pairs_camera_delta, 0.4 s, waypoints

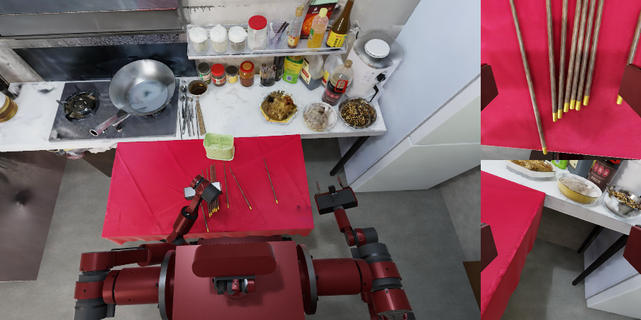R 405 103 1194, -4 -68 73, 94 -27 -21, 92. L -159 169 1231, 1 31 95, 98 -18 5, 92. Camera 1273, -2 -40 -92

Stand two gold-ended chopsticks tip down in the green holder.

R: position x=+0 y=-1 z=+0 rotation rx=+0.1 ry=+0.0 rz=+0.0 grip=-1 | L: position x=+0 y=+4 z=+9 rotation rx=+0.0 ry=+0.0 rz=+0.4 grip=-41
